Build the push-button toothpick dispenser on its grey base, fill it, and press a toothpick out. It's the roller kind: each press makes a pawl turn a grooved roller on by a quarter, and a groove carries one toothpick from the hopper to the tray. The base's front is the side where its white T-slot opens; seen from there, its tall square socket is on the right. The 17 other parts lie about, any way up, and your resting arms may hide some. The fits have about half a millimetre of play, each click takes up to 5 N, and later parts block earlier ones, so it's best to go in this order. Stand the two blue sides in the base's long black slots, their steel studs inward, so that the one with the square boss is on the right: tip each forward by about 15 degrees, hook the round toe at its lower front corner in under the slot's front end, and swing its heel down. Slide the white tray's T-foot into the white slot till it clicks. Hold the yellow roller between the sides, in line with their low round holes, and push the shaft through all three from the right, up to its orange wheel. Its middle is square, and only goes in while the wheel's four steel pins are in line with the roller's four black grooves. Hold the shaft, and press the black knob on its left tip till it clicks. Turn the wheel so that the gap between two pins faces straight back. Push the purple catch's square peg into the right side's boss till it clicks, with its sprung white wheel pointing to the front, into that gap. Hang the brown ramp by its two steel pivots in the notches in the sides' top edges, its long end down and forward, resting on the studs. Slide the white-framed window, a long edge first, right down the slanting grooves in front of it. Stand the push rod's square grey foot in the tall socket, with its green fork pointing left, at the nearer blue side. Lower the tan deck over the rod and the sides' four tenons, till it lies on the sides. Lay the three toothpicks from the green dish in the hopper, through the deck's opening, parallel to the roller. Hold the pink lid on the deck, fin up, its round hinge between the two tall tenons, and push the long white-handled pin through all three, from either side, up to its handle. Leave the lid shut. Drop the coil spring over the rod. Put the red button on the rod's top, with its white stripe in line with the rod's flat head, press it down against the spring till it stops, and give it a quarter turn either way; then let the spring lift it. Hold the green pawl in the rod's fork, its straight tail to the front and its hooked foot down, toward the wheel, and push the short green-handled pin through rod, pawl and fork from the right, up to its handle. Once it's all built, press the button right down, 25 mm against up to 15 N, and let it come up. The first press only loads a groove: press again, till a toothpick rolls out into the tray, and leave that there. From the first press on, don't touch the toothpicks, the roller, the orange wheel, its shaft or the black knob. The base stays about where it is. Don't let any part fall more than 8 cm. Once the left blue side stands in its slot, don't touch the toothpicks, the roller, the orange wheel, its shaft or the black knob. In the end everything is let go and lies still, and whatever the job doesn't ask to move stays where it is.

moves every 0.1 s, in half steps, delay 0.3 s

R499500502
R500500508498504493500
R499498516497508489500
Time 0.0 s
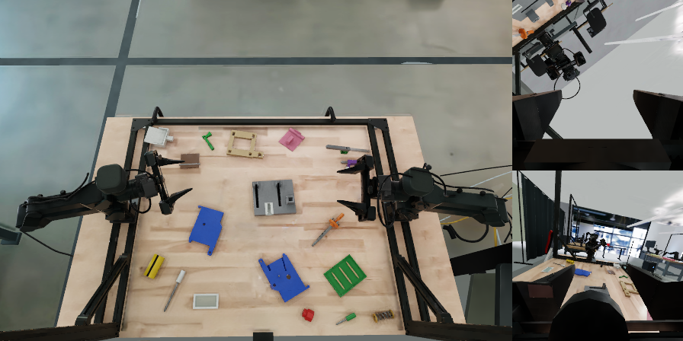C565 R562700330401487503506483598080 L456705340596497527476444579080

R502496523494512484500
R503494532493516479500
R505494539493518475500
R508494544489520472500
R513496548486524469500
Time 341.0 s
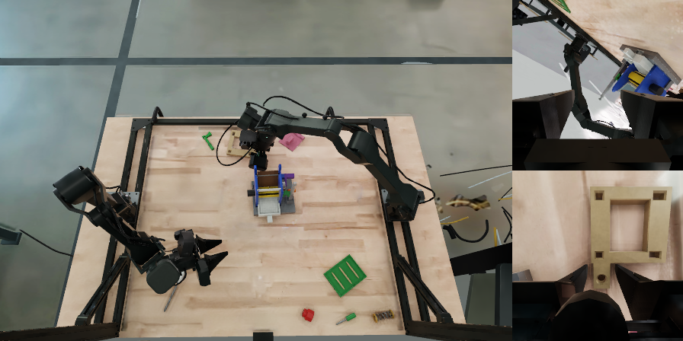C565 R505756383473596504514499599041 L484728291591519537459558571051

R500500500500500500477
R500500500500500500477
R500502500500500500477
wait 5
R502488499
R501476498
R500474500
R502472501500502500490
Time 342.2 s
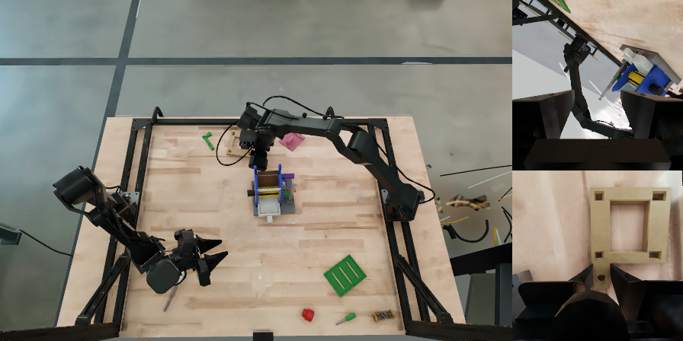C565 R505755383473596504514499599024 L484728291591519537459558571051

R504470499498502499490
R504464499498502499490
R506466502496502499490
R504464499497504497490
R506464500
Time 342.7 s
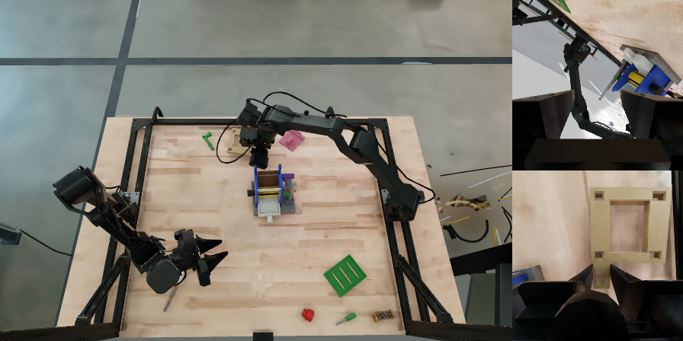C565 R506751382475597504515500599024 L484728291591519537459558571051

R506468500499502498490
R504478499
R505476497498504499490
R510474495
R512468495498504499490
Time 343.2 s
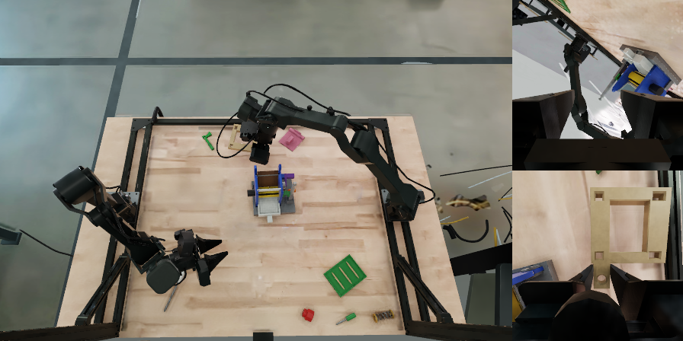C565 R507743382477597502517503598024 L484728291591519537459558571051

R512468495496504499490
R510468495496504499490
R510466495498504499490
R512468495499504498490
R509476496
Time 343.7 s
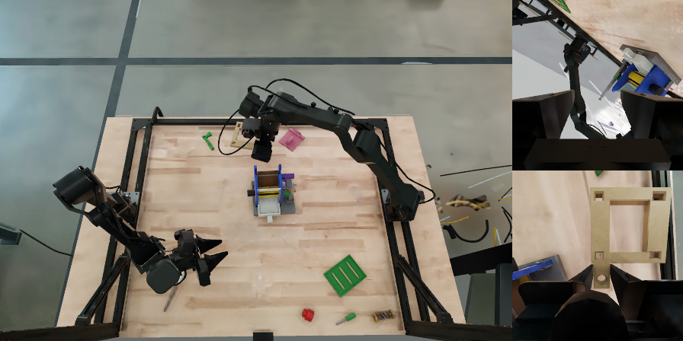C565 R510737381479598500520505598024 L484728291591519537459558571051

R509478492498504499490
R511476491
R513472489498504501490
R513472489
R514472487500504500490
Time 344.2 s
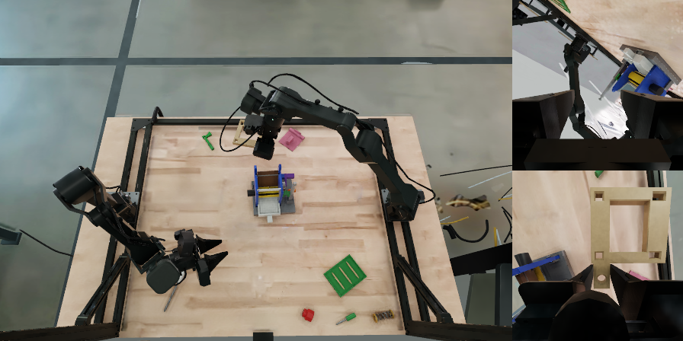C565 R513731380481598499524506597024 L484728291591519537459558571051

R514474487
R514474487498504499490
R509480492
R509480490
R510478486500502500490
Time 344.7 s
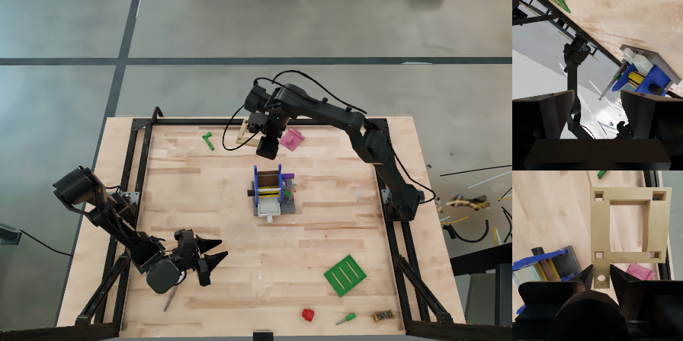C565 R516725376481598498526507596024 L484728291591519537459558571051

R514478481499502498490
R516478482
R513478483499500498490
R513474483
R514474481499500498490
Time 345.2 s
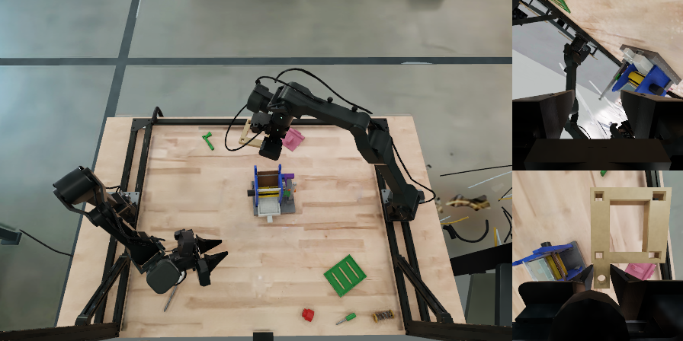C565 R518720373483598497528508596024 L484728291591519537459558571051

R510482486
R508484486
R509486482
R510484478502498499490
R511482476
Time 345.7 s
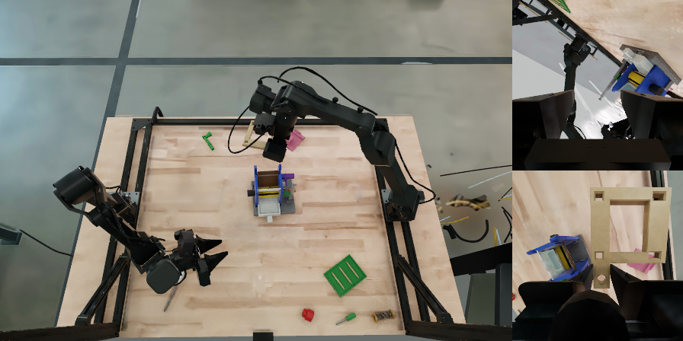C565 R521716369485599496528509596024 L484728291591519537459558571051

R513482477500496500490
R513482477
R511484476502496501490
R507486483
R507488483502496501490
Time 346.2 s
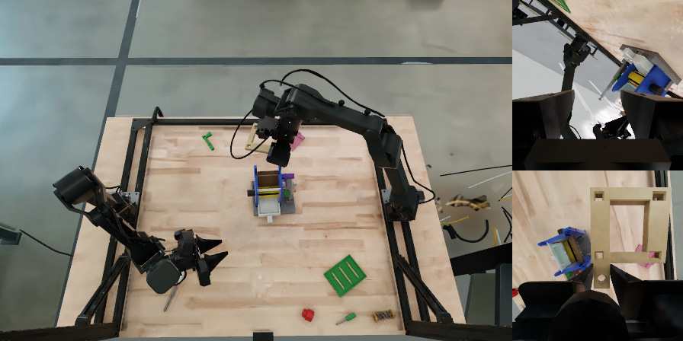C565 R524712364486599496526507596024 L484728291591519537459558571051

R510490478501494502490
R510490474501492502490
R508488471503492503490
R510488474503492503490
R510490474503492503490
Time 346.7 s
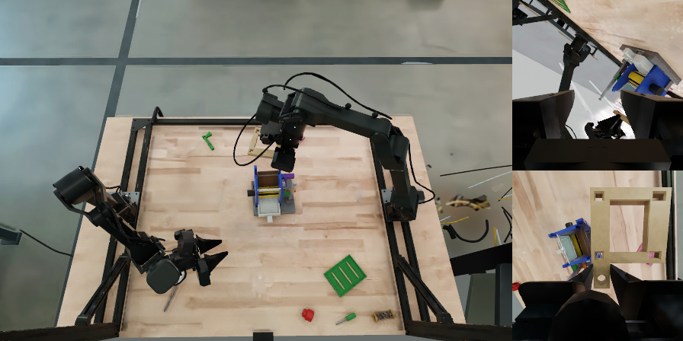C565 R526710358486599496522507597024 L484728291591519537459558571051

R510488474501494502490
R507490481
R505494481503494503490
R504494478505490505490
R503496474505488505490
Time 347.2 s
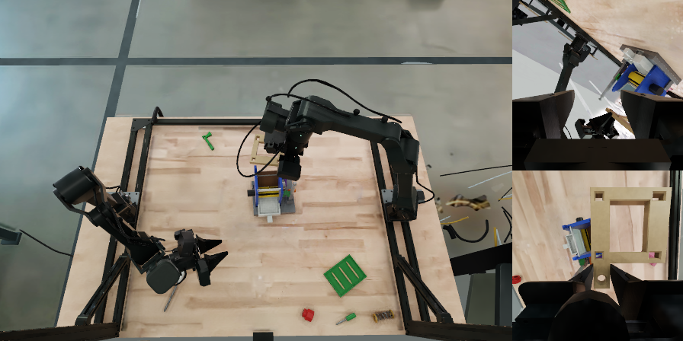C565 R528708352484599497516506598024 L484728291591519537459558571051

R505494476503490505490
R506494479503492505490
R505494481503492505490
R502496484503494505490
R501496488501494502490
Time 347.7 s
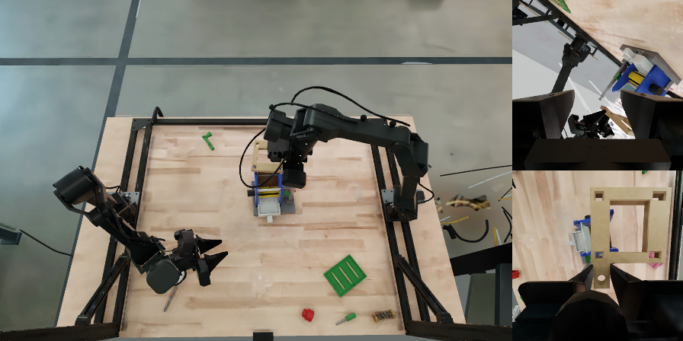C565 R529707346481598498509504600024 L484728291591519537459558571051

R503498490501496502490
R503498490503494505490
R501500488503494505490
R501500488503494503490
R501500490
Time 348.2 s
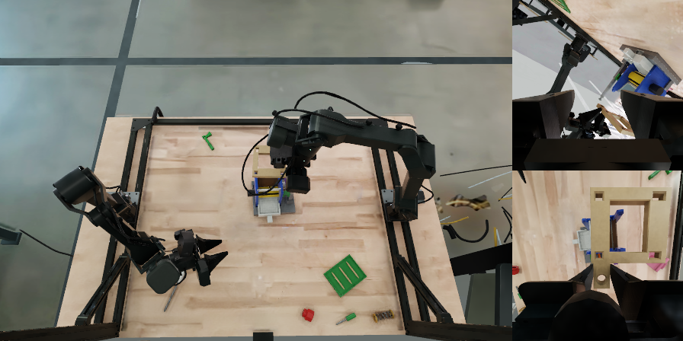C565 R531707342479598498503503600024 L484728291591519537459558571051

R500500492501496504490
R500498492501496504490
R503498490501496504490
R501498490501496502490
R500500492501496502490
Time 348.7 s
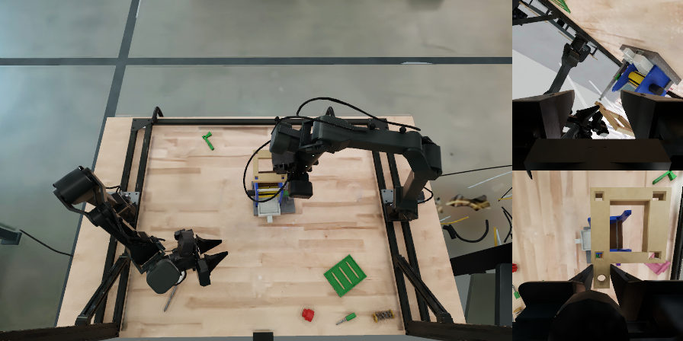C565 R531708339476597499499501600024 L484728291591519537459558571051

R500500492503496503490
R502500492503496505490
R501498490501494504490
R502500494
hold
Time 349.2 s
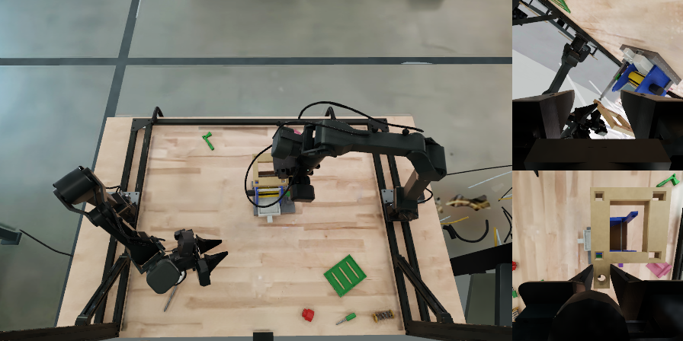C565 R531708337475597498495500600024 L484728291591519537459558571051

hold
hold
hold
hold
hold
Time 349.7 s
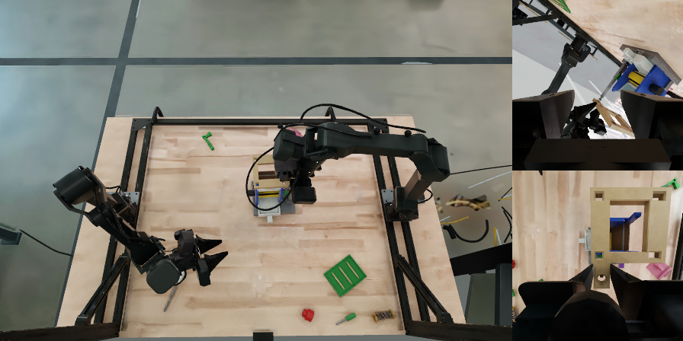C565 R531708336473596499493499600024 L484728291591519537459558571051

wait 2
R500502500
R499506502
R500512500
R500514500
R500512500
R500510500
R500510500
R500510500
R500508500
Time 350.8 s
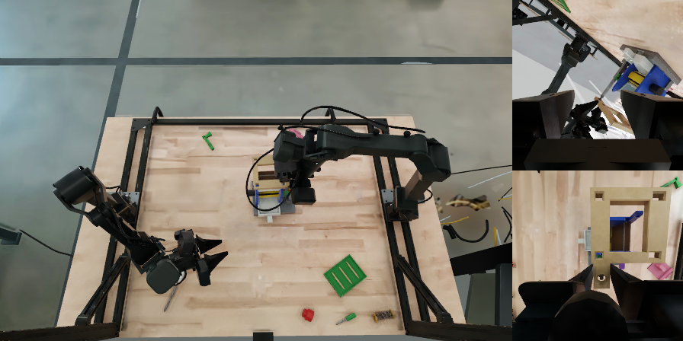C565 R531710336473596499493499600024 L484728291591519537459558571051

R500508500
R500510500
R500512500
R500508500
R500506500
